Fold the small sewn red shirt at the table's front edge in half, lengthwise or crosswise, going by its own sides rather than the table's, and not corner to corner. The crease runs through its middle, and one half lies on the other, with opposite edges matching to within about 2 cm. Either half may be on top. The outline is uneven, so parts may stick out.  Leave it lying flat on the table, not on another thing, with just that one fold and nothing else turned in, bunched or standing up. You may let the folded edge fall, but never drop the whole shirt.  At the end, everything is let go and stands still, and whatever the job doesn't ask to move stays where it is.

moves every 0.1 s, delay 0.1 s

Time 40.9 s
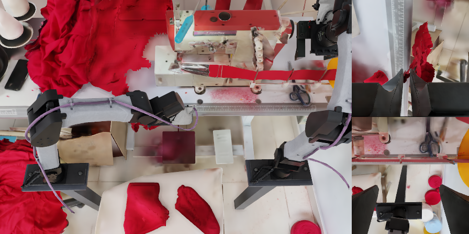C565 R605683386501588547600499501087 L483736362522587545503545411009

L507495537511500500492
L503496541516499501492
L504495544521500501492
L498498536517499503492
L488505533516498507492
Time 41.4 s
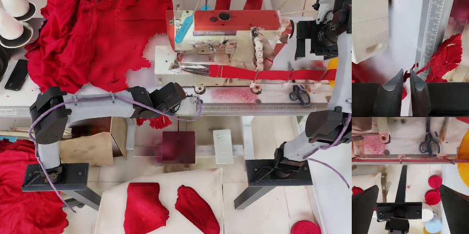C565 R605683386501588547600499501087 L488734375529576558507559420009

L490506533517498507492
L490505532517498506492
L489505525513498507492
L488506522511498507492
L490506521510498506492
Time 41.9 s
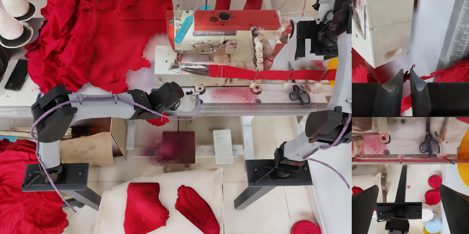C565 R605683386501588547600499501087 L488734385529564571507573432009

L491508519510498506492
L491508517509498507492
L491508516508498506492
L491508516508498506492
L491508516507497505492
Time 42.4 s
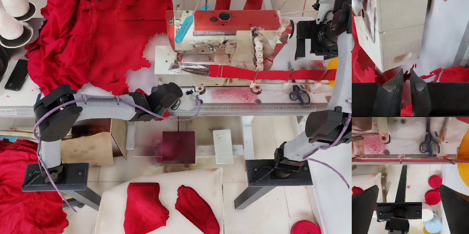C565 R605683386501588547600499501087 L488734389529556578507580440009

L491508513506497505492
L491508510504498505492
L492507507502498505492
L493507506501498504492
L493507506501498503492
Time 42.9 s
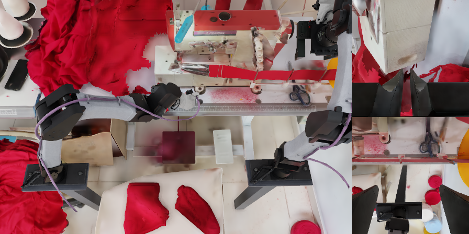C565 R605683386501588547600499501087 L488735392528552581506583444009

L493507506501498503492
L494506505501498503492
L496504503
L499502501
hold
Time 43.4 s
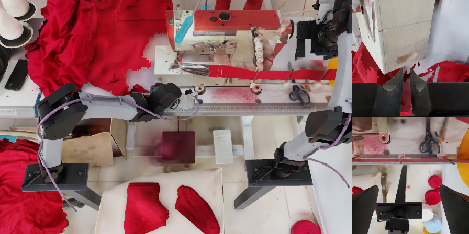C565 R605683386501588547600499501087 L486736393525552582504584445009

hold
hold
hold
L501501502508499499492
L501501503516499498492
L497505491517499502492
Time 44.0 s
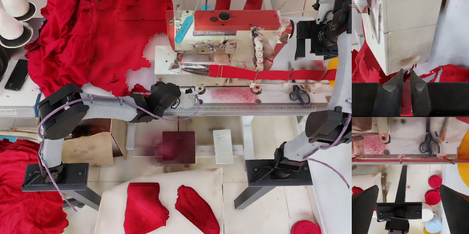C565 R605683386501588547600499501087 L487735395526546585509587451009

L493509479514499507492
L496510472508500507492
L498510472504500505492
L500506481502500503492
L502509485499501502492
